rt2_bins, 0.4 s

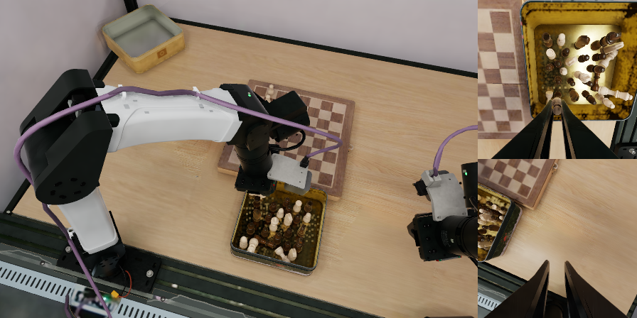R 175 -242 134, 37 17 -91, 42 -91 0, 20. L 208 42 80, 0 -21 -98, -100 -2 0, 10. Camera -119 6 725, 51 14 -85, 27 -96 0

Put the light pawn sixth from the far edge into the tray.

0 128 128 128 128 128 128 197 128 128 127 129 128 128 255
